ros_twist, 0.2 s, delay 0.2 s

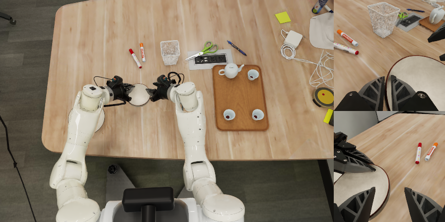R 571 9 154, 48 63 -61, 70 -70 -17, 41. L 596 107 123, 50 -60 -63, -69 -71 12, 9. Camera 32 -44 1266, 36 -1 -93, -4 -100 0

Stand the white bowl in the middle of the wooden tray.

right_twist: {linear: {x: 0.023, y: 0.031, z: -0.037}, angular: {x: 0.02, y: 0.02, z: -0.01}}
right_gripper: {position: 0.040}
left_twist: {linear: {x: 0.000, y: 0.003, z: -0.004}, angular: {x: 0.00, y: 0.00, z: 0.00}}
left_gripper: {position: 0.000}
